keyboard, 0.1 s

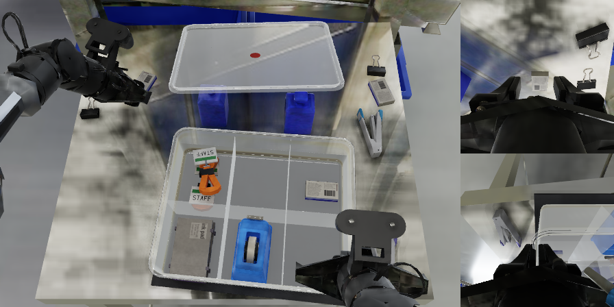R 139 639 181, 6 83 56, -99 0 11, 3. L -221 663 506, 22 87 43, -91 2 41, 47. Camera 705, -5 87 49, 100 5 0

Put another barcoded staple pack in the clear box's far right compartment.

R> x3
